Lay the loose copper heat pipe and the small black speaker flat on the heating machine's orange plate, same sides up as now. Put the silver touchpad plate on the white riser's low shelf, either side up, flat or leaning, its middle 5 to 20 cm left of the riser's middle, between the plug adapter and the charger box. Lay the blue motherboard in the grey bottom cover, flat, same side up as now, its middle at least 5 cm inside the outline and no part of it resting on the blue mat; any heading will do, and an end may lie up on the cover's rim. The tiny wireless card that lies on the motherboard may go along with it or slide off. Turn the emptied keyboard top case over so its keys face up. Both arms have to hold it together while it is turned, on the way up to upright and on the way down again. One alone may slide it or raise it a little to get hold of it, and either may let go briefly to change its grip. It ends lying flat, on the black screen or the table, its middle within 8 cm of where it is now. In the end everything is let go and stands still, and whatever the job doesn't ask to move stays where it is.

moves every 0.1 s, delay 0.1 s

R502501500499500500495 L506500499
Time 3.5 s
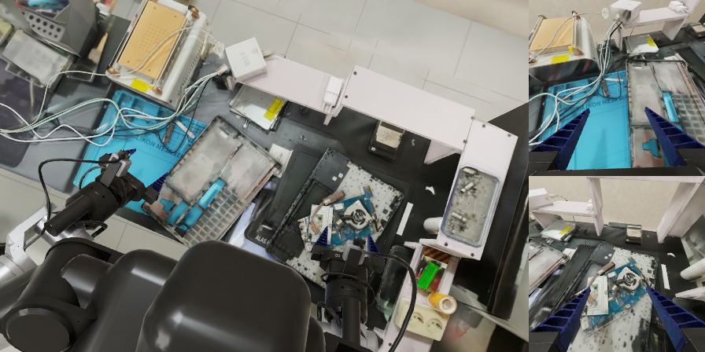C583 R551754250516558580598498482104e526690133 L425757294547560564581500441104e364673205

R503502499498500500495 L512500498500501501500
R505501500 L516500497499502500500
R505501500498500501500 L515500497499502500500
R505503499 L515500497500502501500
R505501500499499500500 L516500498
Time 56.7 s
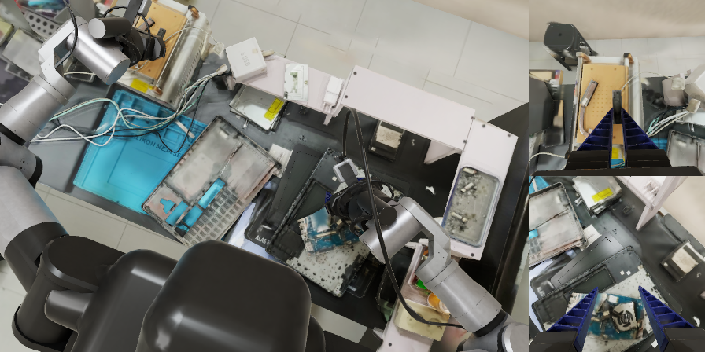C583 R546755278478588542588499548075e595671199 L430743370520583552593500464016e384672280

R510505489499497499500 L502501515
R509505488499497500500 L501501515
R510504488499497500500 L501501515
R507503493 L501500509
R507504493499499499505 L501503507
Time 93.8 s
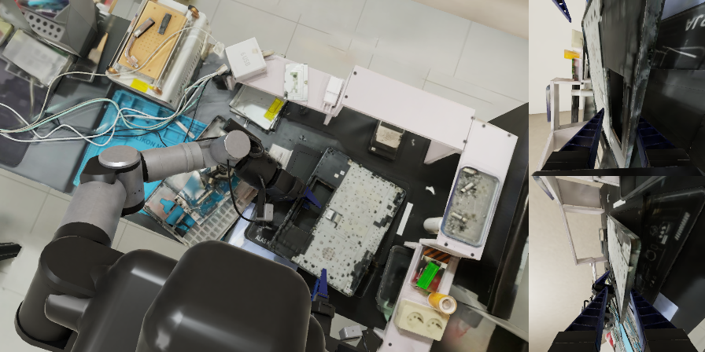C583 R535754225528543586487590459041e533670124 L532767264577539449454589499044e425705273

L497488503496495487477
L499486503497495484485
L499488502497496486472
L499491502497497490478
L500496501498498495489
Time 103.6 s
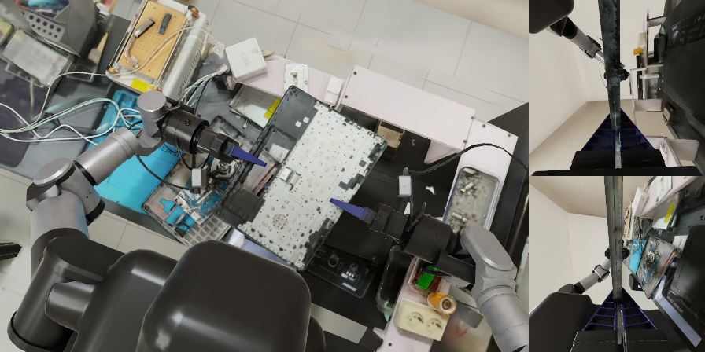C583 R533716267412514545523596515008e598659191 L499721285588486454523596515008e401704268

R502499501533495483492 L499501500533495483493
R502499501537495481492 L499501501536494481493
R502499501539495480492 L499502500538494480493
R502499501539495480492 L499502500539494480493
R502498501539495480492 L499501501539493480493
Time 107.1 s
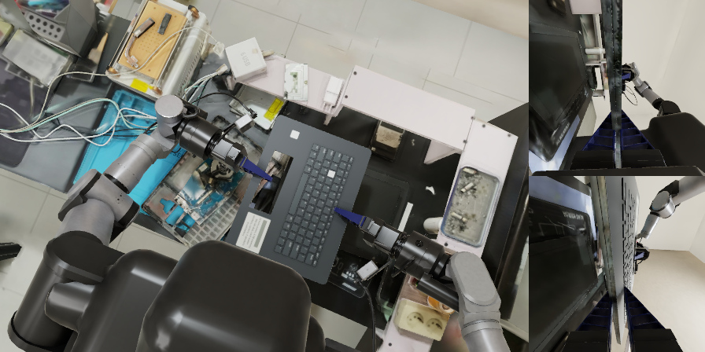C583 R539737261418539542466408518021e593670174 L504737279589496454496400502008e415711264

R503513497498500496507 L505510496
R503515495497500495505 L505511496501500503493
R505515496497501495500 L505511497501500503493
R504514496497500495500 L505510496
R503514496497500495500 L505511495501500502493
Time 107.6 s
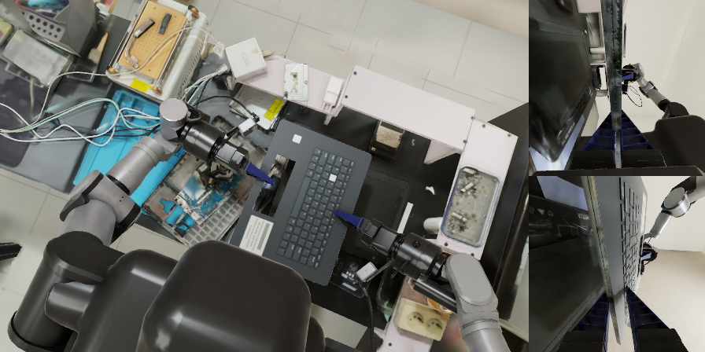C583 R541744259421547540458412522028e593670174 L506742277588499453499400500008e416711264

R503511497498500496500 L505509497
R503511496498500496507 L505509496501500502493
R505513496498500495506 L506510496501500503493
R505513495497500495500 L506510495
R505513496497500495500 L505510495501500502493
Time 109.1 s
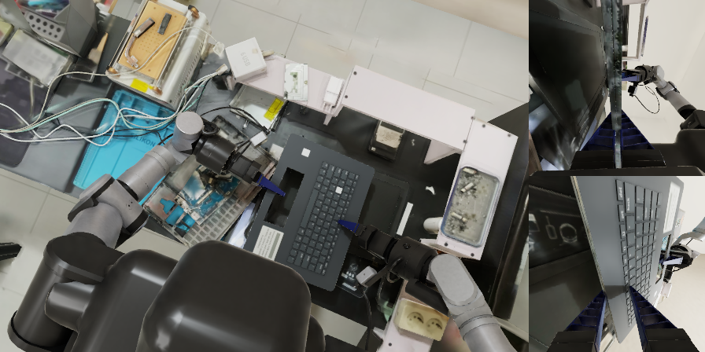C583 R548761253436570532438429532043e595666178 L512754271588510454509401495008e419713262

R506512495497501494500 L507510495502500503493
R506512495497500493500 L507509495502500503493
R505510496497499494500 L506509495
R505509496497500495514 L507508495501500502493
R503507497498500496500 L506506496e499499502
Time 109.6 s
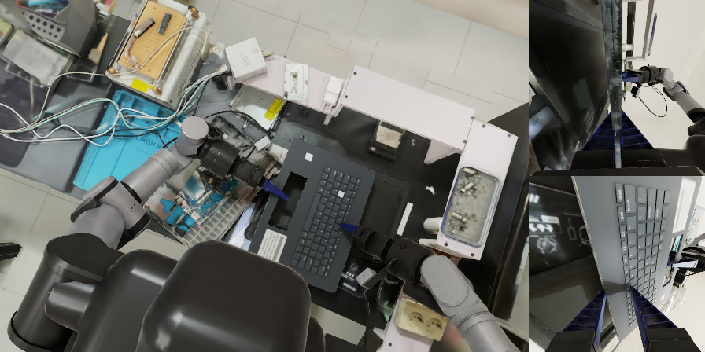C583 R551767250444578528431437536047e596664180 L515759269588515454513401493008e420713261

R503506497499500496511 L505505496501500502493
R504507497498500496500 L503507497
R504507497498500496500 L504506497501500502493
R503506499499500496500 L505506497
R503505498498500497500 L505504497501500502493
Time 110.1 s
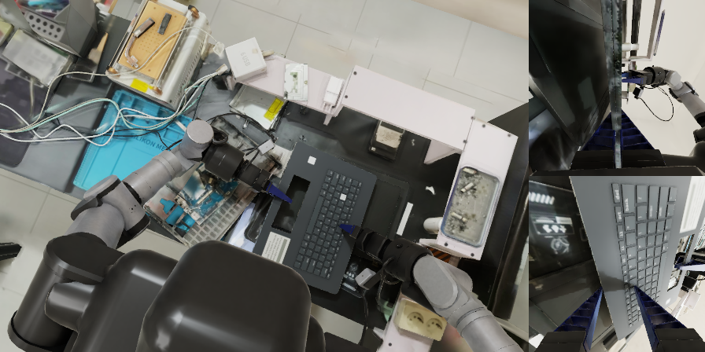C583 R553771249450583525426444538060e596663182 L517761268587518455516402492008e421713261

R503504498498500497500 L504505497
R503504498499500497500 L503504497
R502504498499500497500 L503505497501500501493
R502504498 L503504498
R501502499500500498500 L503503498
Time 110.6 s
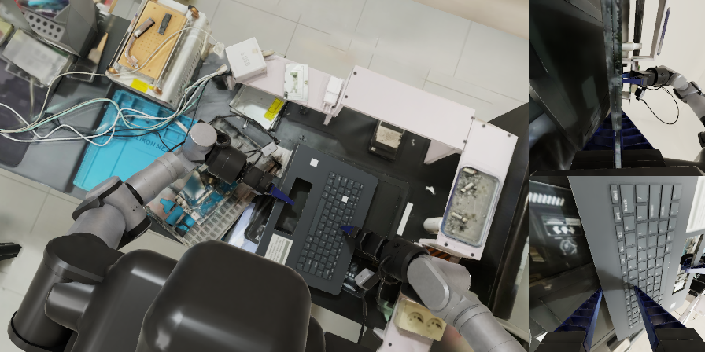C583 R554773248455586523424449540060e597662184 L518763267587520455518402491008e421714261

R503501499 L502503499501500502493
R503499498 L502502499e497497505
R505500498 L501502500501500502493
R505500497 L500504499
R506500498 L501503500502501502493
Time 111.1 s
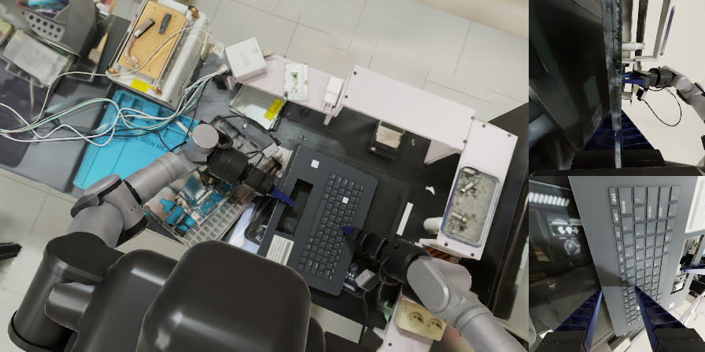C583 R555773247456587523423450539060e597662184 L519764266587522455520403491008e420713261

R506500498 L501503500
R506500498 L501502501
R505500498 L501502501501500501493
R504500499 L501502500
R503500499
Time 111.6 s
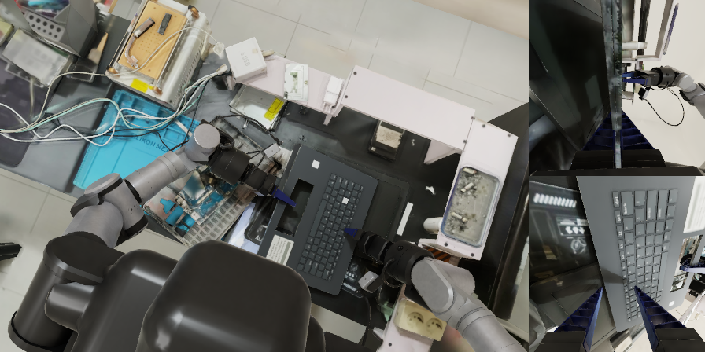C583 R557773246456587523423450539060e597661183 L519765266586524455522403489008e420713262

R502500499 L500502500
hold
R501495500 L499502501501500503519
R501489500 L499502501502500505519
R500485501 L499503500503500505513
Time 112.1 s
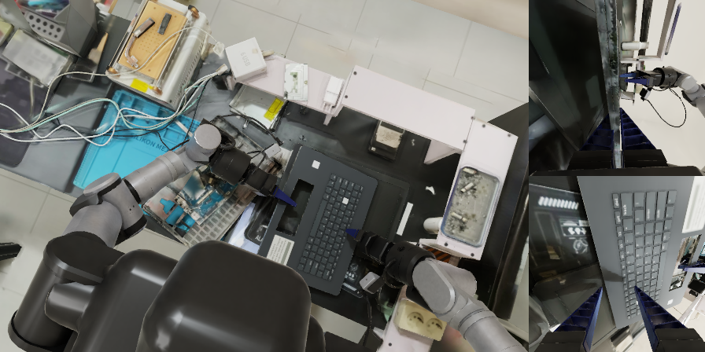C583 R558772246456587523423450540060e597660182 L519765266585527455524404488018e420713262

R500484501 L499503499503500505500
R500484501 L499503499503500505500
R500487501 L499502499502500504500
R499488501 L499502499502500504506
R499486501 L499504500503500505506
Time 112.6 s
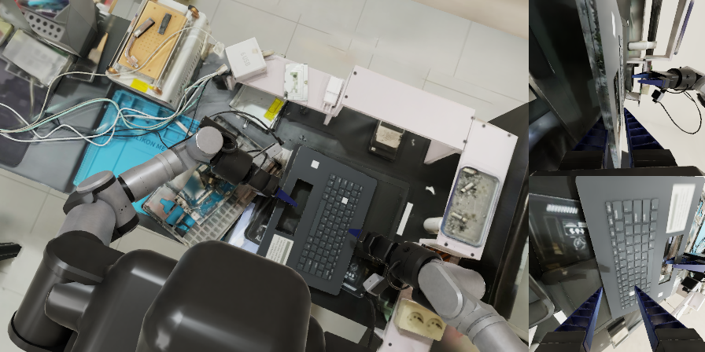C583 R558765246456587523423451540060e597654181 L519766266583536457532407484027e416712263

R499485501 L499504500503500505500
R500485501 L499503501503500505500
R500485501 L499503501503500506500
R500487502 L500503500502500504500
R499487501 L500503500502500504507
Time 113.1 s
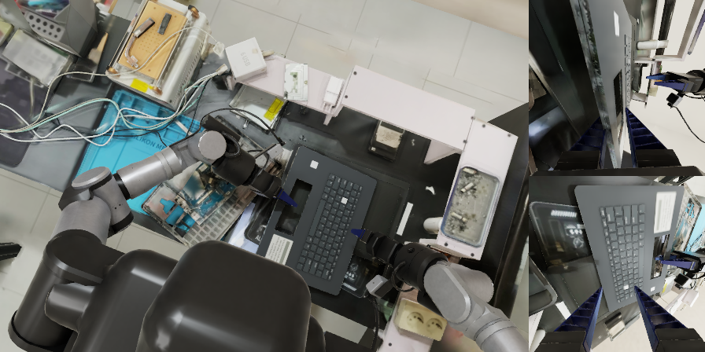C583 R558757246456587523423451540060e597648180 L519768266579545458540411479031e414710265

R499486501 L499504500502499505507
R500485501 L500502501503500505500
R500484501 L499503500503500505500
R500485501 L500503501503500505500
R499488501 L499503500503500504500
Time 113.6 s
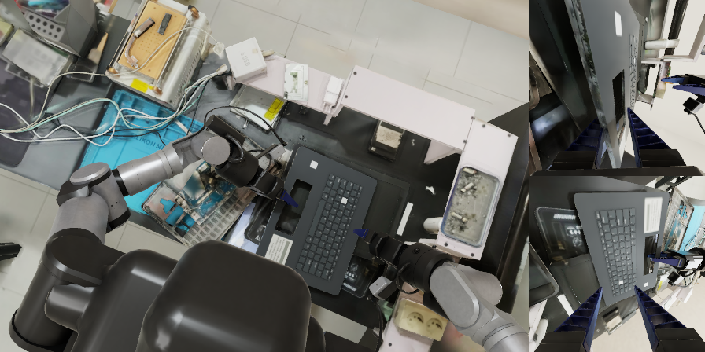C583 R558750246456587523423450540060e597642179 L518770266575553461548415476038e413709267

R499493501 L500504501505500507508
R499497501 L499508500506500512508
R500499501 L496503502504500507500
L491499505
L488501507
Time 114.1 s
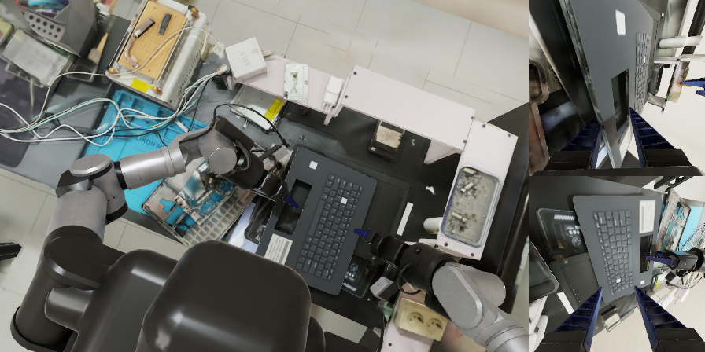C583 R558748246456587523423450540060e596640178 L517772267567565464557424470046e413706271

L488500507
L487500507
L488500507
L489497507
L488495507
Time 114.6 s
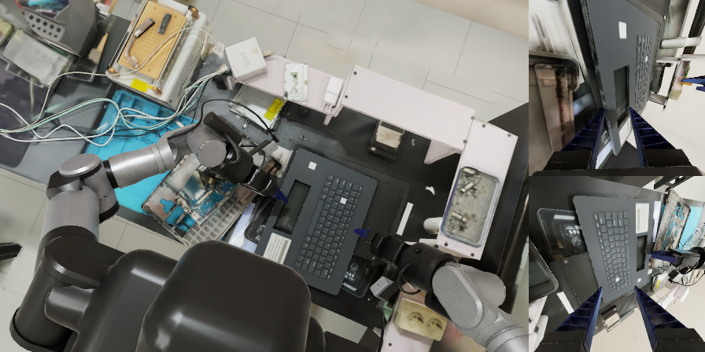C583 R558748246456587523423450540060e596640178 L510772271567565464557424470047e408705271

L488495507
L491499504
L494495503
L494490503
L493487504
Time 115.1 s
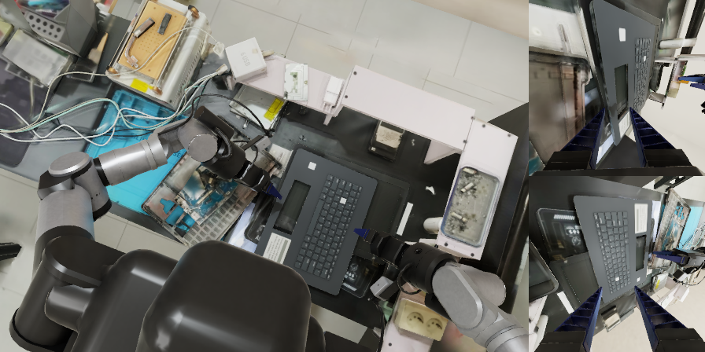C583 R558748246456587523423450540060e596640178 L506769273568564464557424470047e405703271

L494488503
L495489503
L495491502
L496491502
L497491501
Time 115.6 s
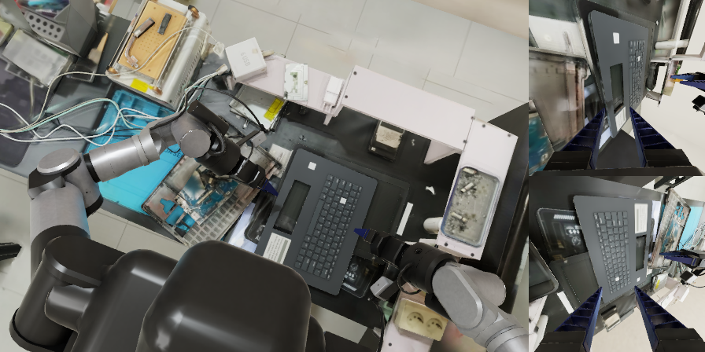C583 R558748246456587523423450540060e596640178 L504763274568564464557424470047e401700273

L498492501
L498493501
L498493502
L498494502
L499494501
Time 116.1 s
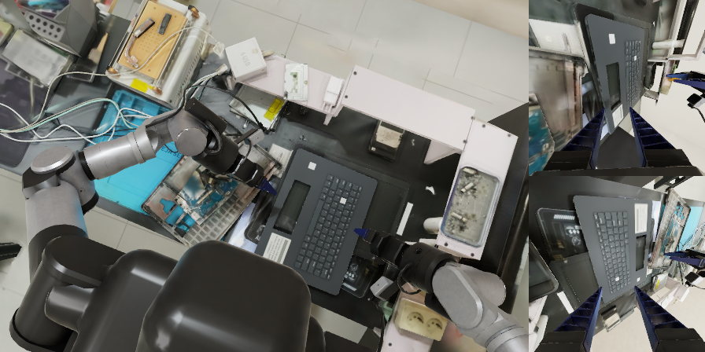C583 R558748246456587523423450540060e596640178 L503759274568564464557424470047e400699273

L499495501
L499496501
L498496501e498501498
L498496501
L499496501
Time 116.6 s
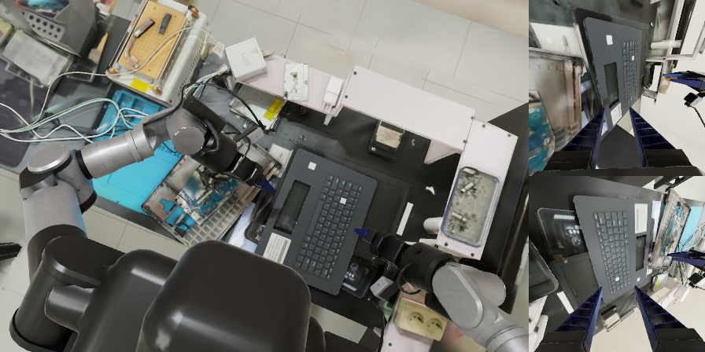C583 R558748246456587523423450540060e596640178 L502757275568565464557424470047e399698274

L499496500
L498496501
L499496501
L499496501
L499496501
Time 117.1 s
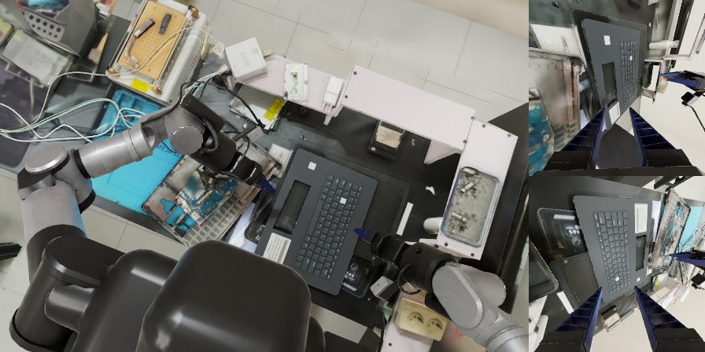C583 R558748246456587523423450540060e596640178 L502755275568564464557423470047e398697274

L499497501
L499498501
hold
hold
hold
hold
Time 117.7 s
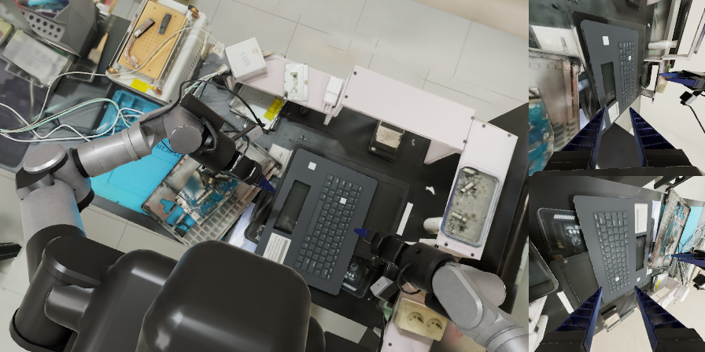C583 R558748246456587523423450540060e596640178 L502753275568564464557424471047e398697274

hold
hold
hold
hold
hold
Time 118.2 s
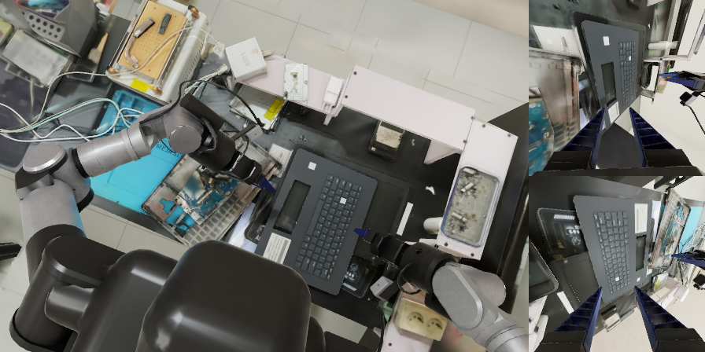C583 R558748246456587523423450540060e596640178 L502753275568565465558424471047e398697274

hold
hold
hold
hold
hold
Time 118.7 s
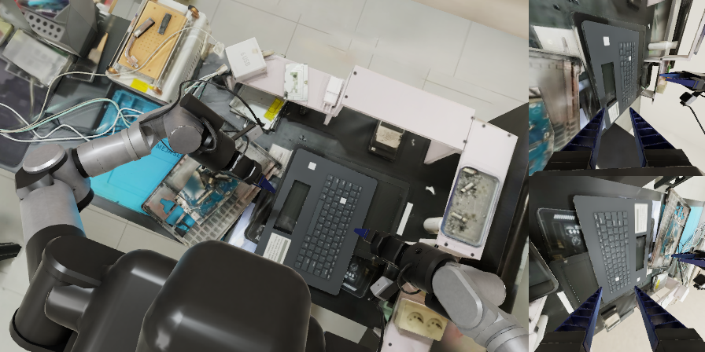C583 R558748246456587523423450540060e596640178 L502753275568565465558424471047e398697274

done
